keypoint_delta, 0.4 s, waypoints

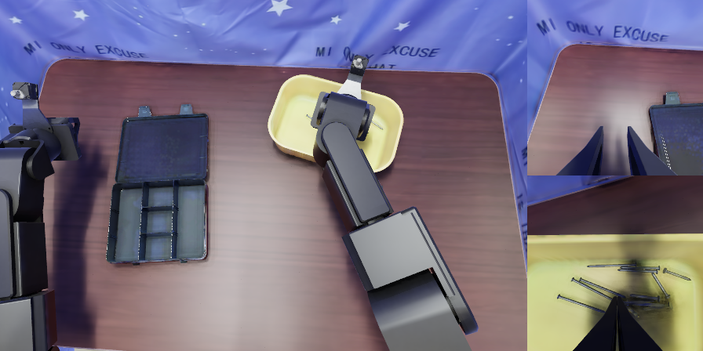R 133 680 346, 16 89 42, 94 -1 -34, 0. L -390 622 315, -1 66 75, 100 1 0, 23. Camera 723, -3 95 31, 100 4 0

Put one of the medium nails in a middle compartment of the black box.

R481442495493494511485495515 L500500500505500500496500500
